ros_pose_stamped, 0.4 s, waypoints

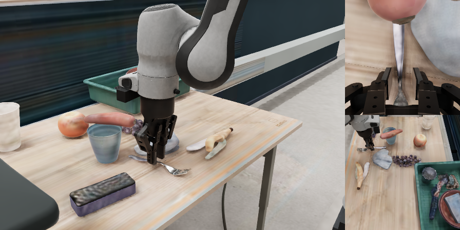R 453 113 32, 5 0 -100, 8 -100 0, 25. Camera 23 597 409, 57 -72 -40, -79 -62 0
pose: {position: {x: 0.4532, y: 0.1126, z: 0.0316}, orientation: {x: 0.999, y: 0.039, z: 0.026, w: 0.000}}
gripper: {position: 0.0254}

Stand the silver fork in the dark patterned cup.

pose: {position: {x: 0.4570, y: 0.1149, z: 0.0253}, orientation: {x: 0.999, y: 0.041, z: 0.032, w: -0.004}}
gripper: {position: 0.0232}
